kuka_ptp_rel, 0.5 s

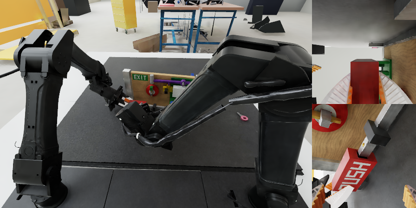R joints 72 112 50 19 53 103, 286 49 90, 91 9 -40, -33 -43 -84, 68. L joints -1 132 86 -56 61 -77, 373 124 62, -14 -87 -47, 99 -15 -1, 20. Camera -123 -2 487, 76 2 -65, 2 -100 0

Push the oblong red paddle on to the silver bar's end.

R: GRIP(68.8)
L: PTP_REL {A1 1.62, A2 1.12, A3 2.18, A4 -3.73, A5 -0.87, A6 2.84}
L: GRIP(4.5)
